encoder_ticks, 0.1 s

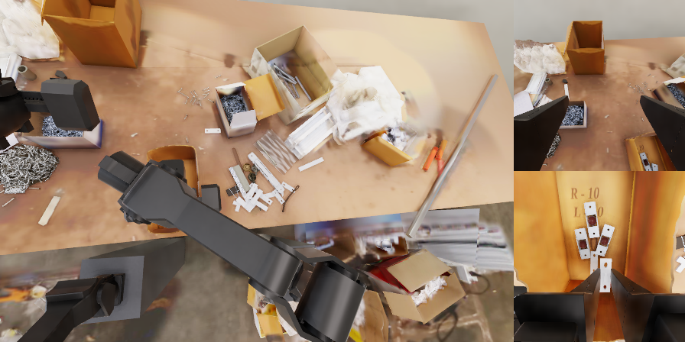R joints 57 107 80 -61 0 53, 189 67 73, 2 3 -100, 8 -100 -3, 10. L joints 1 69 73 -43 1 1, 351 233 291, 77 0 -63, -1 -100 0, 86. Camera 141 -21 630, 23 -18 -96, -4 -98 17
2700,3269,2960,1357,2049,2650,10,2057,2830,2877,1555,2061,2058,86

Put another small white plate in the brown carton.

2718,3339,2954,1405,2045,2667,6,2057,2830,2877,1555,2061,2058,86
